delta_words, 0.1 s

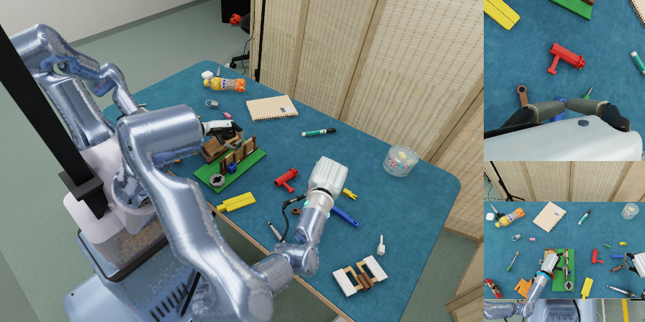R 203 616 505, -16 82 55, 47 -43 77, 0, tips -6 84 129, -3 110 135, -12 86 85, -30 85 81, -49 91 78. L -15 684 709, 66 48 -58, 66 -2 75, 30, tips -8 69 134, -6 123 142, 5 86 86, 23 87 81, 41 93 79. Camera 780, 0 73 68, 100 0 0

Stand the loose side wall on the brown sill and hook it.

R right 0 tipaway 0t500500500i500499500 L right 1 down 3 away 3 tipleft 1 close 30t500500500
